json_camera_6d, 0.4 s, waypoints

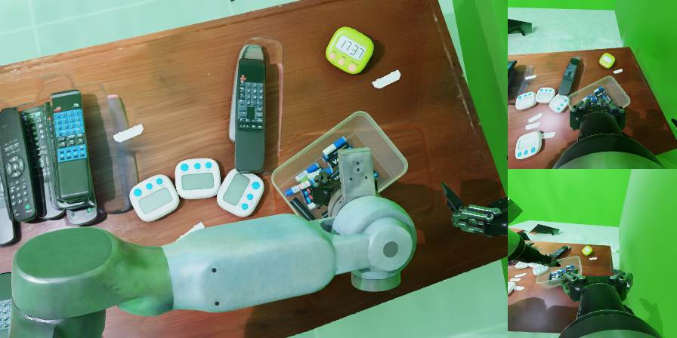R 319 1 1088, -31 -59 74, 93 -36 11, 103. L 123 6 1161, -5 -25 97, 99 -11 3, 27. Camera 1219, 0 -26 -97
{"right": {"position": [0.319, 0.001, 1.088], "rotation": [-0.202, -0.721, -0.663, 0.928, -0.358, 0.107], "gripper": 0.103}, "left": {"position": [0.123, 0.006, 1.161], "rotation": [-0.095, -0.963, -0.254, 0.994, -0.105, 0.028], "gripper": 0.027}}

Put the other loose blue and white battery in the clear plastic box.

{"right": {"position": [0.319, 0.001, 1.088], "rotation": [-0.202, -0.721, -0.663, 0.928, -0.358, 0.107], "gripper": 0.103}, "left": {"position": [0.125, 0.013, 1.140], "rotation": [-0.088, -0.961, -0.263, 0.995, -0.099, 0.028], "gripper": 0.068}}
